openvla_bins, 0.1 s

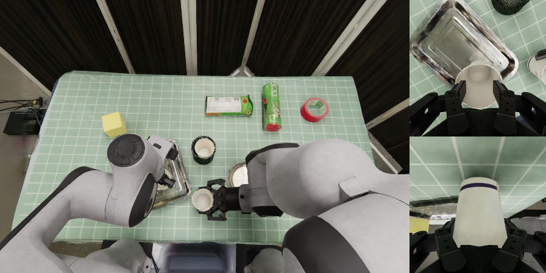R -14 225 779, -88 17 44, 0 93 -36, 62. L -149 136 720, -1 34 94, 89 44 -15, 42. Camera 876, 1 -36 -93

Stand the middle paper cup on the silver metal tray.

128 128 128 128 128 128 186 128 128 130 128 128 128 128
